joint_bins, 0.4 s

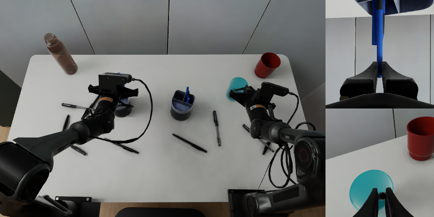R joints 1 99 -27 9 -38 8, 393 -339 136, 86 -13 -49, -25 -95 -20, 8. L joints -29 100 -44 -40 -35 24, 430 133 183, 91 -13 -38, 14 99 -1, 6. Camera 11 -8 863, 40 -1 -92, -3 -100 0

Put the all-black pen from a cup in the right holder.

127 100 127 134 156 119 0 129 137 132 139 117 115 0
